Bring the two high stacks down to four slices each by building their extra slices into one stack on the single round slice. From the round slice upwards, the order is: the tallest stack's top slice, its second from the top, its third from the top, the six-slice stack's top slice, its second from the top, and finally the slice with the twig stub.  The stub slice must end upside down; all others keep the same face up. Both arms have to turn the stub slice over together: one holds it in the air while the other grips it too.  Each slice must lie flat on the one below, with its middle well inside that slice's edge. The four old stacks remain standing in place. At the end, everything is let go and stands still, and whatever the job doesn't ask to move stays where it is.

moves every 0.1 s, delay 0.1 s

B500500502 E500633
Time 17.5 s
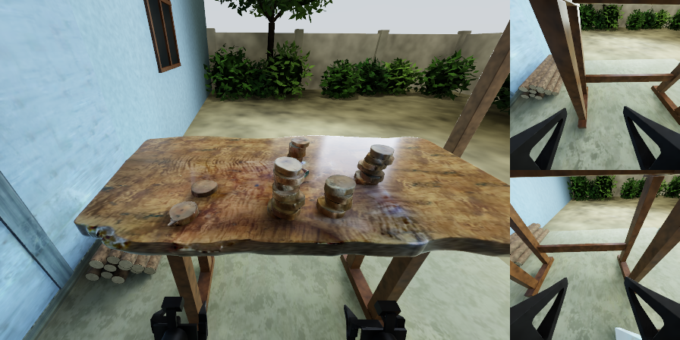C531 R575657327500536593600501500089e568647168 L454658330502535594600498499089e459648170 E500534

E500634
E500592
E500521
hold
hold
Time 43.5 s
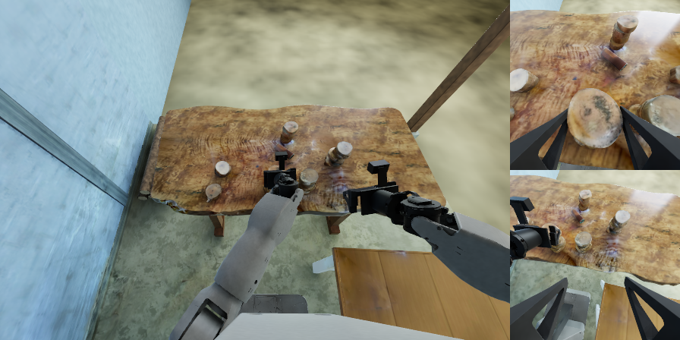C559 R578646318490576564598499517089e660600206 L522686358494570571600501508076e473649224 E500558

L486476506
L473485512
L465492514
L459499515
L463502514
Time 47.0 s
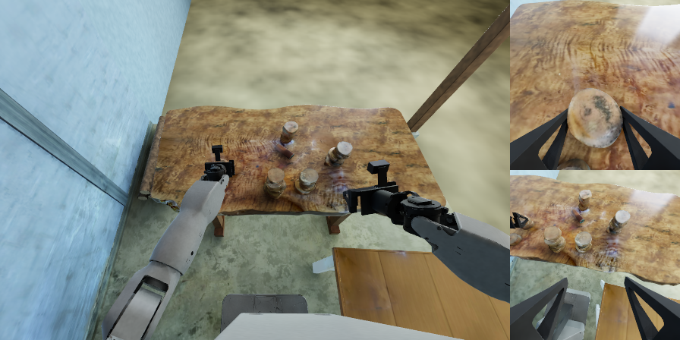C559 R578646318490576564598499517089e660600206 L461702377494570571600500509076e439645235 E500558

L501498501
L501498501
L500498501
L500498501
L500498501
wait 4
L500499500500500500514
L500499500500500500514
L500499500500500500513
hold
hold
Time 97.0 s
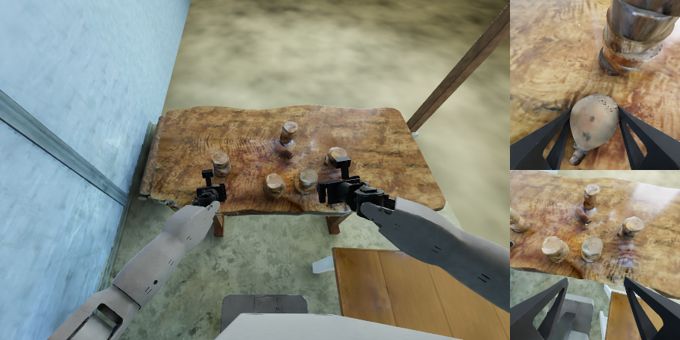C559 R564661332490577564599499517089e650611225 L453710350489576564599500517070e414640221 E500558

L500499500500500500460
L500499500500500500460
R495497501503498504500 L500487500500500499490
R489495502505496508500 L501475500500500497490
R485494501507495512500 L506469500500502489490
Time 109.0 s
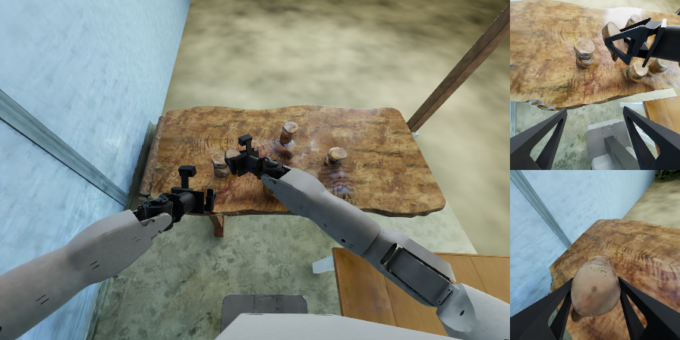C559 R477667365432542560573526563066e591637256 L457661323525575562597482483089e369599212 E500558

R472505523495501484490 L493500489502500511500
R472507522494501484490 L495500494501500506500
R475508522495502484490e452484525 L498501497
R482502515497501490490 L499501498
R484504509497501493490 L499501498
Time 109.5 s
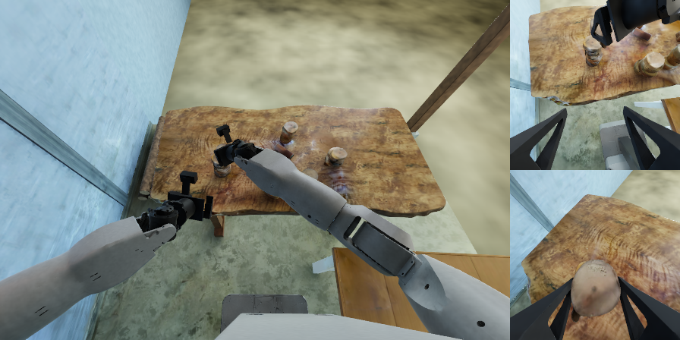C559 R465673377453568556581508558066e570630270 L453661319511576564599499483089e369599211 E500558

R489510507497501492490 Le502503496
R494514508497501491490 Le503504495
R494509504498501494490 L500501498
R495505502499501496490e493490510
R496505500499500497490e498491510 L500498501
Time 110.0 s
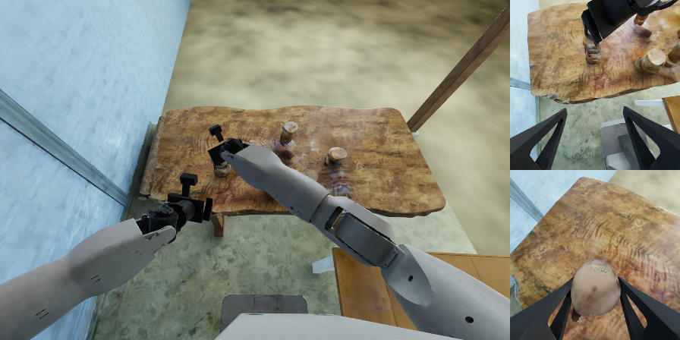C559 R462679379462576553583501556066e560627274 L453662317511577563599500483089e369599210 E500558

R500504502
R504502505
R502504502
R502506501
R502506500e503495505
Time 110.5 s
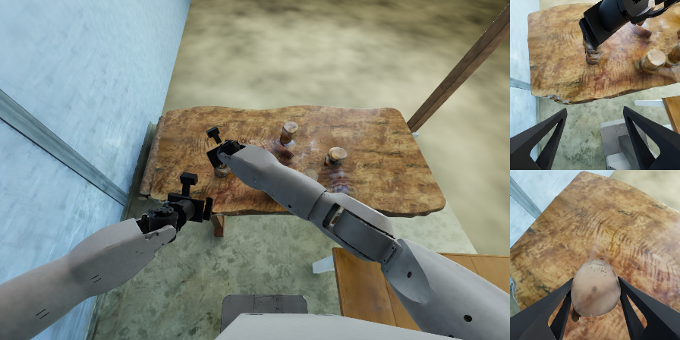C559 R461681379464577553583500556066e559625276 L453662318511577563598500483089e369599210 E500558

R500504500e503495505
R501499502
R503499503
R503499503
R503499503
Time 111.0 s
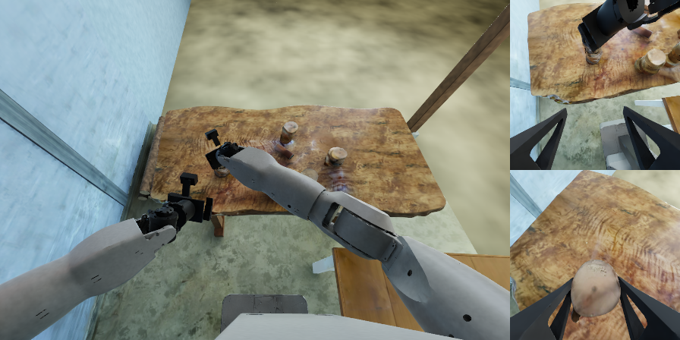C559 R459683377463577553582500557066e559624277 L453662317511577563598500483089e369599210 E500558

R502499502
R502499501
hold
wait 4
R500499500500500500524
R500499500500500500524
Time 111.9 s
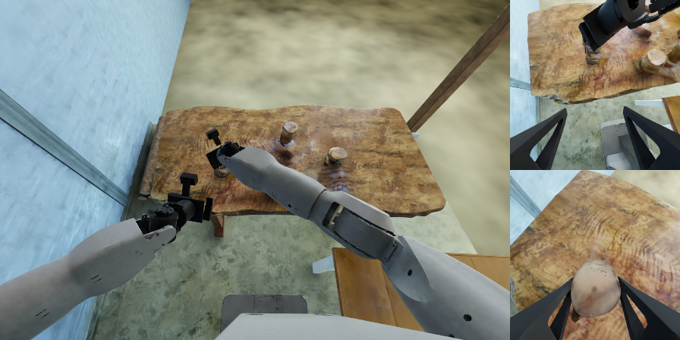C559 R460683378464577553582500557066e559624277 L453662317511577563598500483089e369599210 E500558

R500499500500500500522
hold
hold
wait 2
R500485500
R500471499
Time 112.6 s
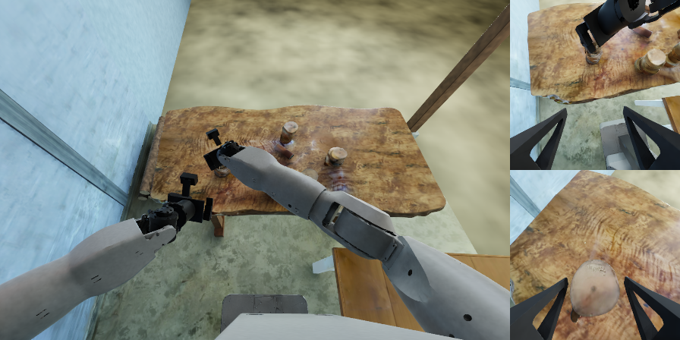C559 R460682378464577553582500557089e560624277 L453662317511577563598500483089e369599210 E500558

R508460488
R517459476
R517477476
R513500482e525500499
R507506486e519494505
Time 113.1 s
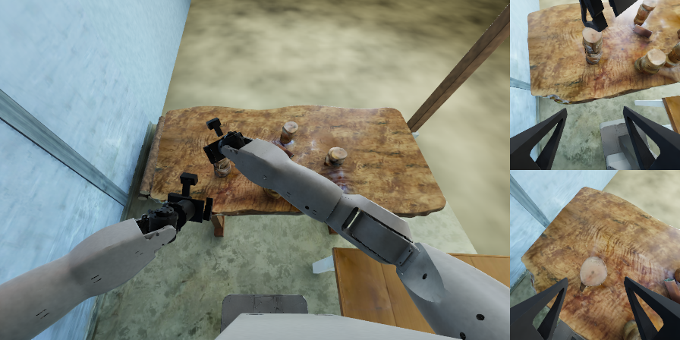C559 R465665372464576554583500556089e569626276 L453662317511577563598500483089e369599210 E500558

R505497493
R506488501
R504491498
R503497493e513491507
R503499494e514489510
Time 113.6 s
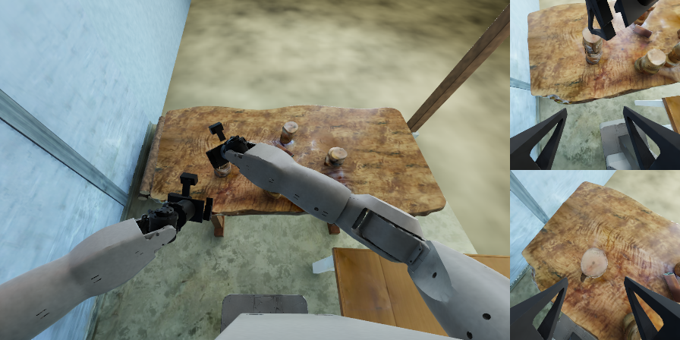C559 R467665368464577553583500556089e575625276 L453662317511577563598500483089e369599210 E500558

R504498500
R503494505
R500496501
R498499499
hold
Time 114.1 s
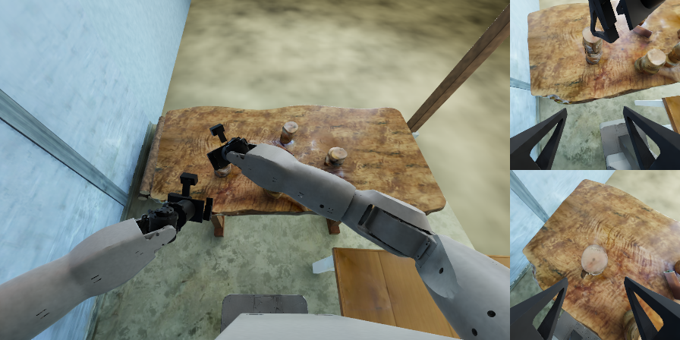C559 R468665367464577553582500557089e578623278 L453662317511577563598500483089e369599210 E500558

hold
hold
hold
hold
hold
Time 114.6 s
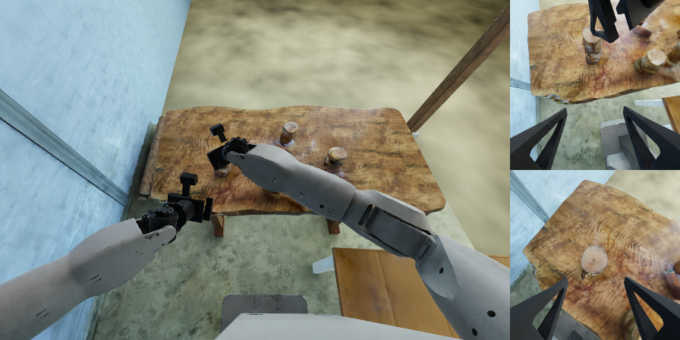C559 R468665367464577553582500557089e578623278 L453662317511577563598500483089e369599210 E500558

hold
hold
hold
hold
hold
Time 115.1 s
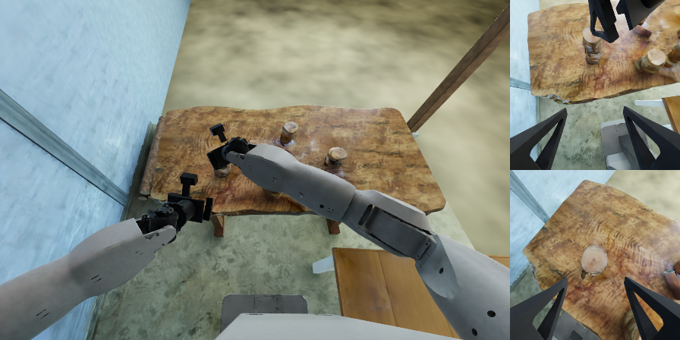C559 R468665367464577553582500557089e578623278 L453662317511577563598500483089e369599210 E500558

hold
hold
hold
hold
hold
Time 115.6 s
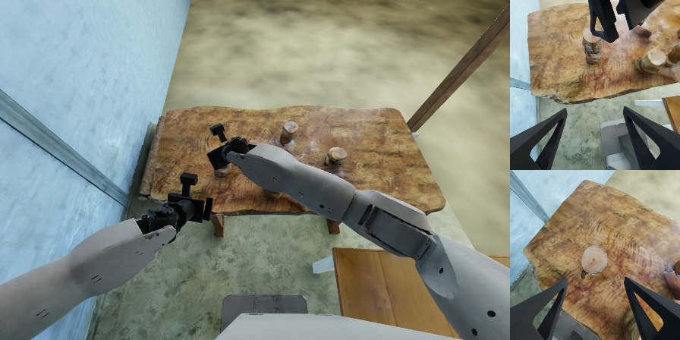C559 R468665367464577553582500557089e578623278 L453662317511577563598500483089e369599210 E500558

done
